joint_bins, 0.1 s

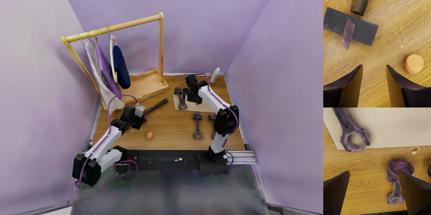R joints 21 106 92 -58 11 26, 370 -180 130, 34 -7 -94, -11 -99 3, 85. L joints -23 57 36 -32 6 6, 222 197 99, 51 -33 -79, -52 -85 3, 40. Camera -143 40 976, 49 0 -87, -1 -100 0

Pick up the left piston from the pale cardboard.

129 136 138 131 129 127 254 141 130 127 132 142 142 118
